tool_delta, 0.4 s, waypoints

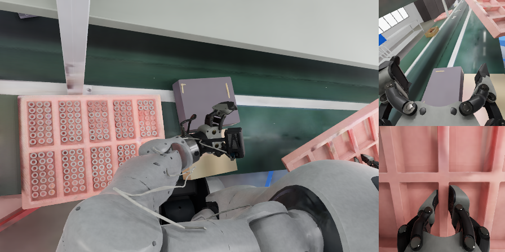R 1008 629 52, -27 48 83, 65 -54 53, 18. L 393 564 123, 90 0 44, 41 37 -83, 120. Camera 873, 40 90 18, 91 -41 0

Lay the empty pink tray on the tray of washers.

R611501543480541467483 L500500501500500500501
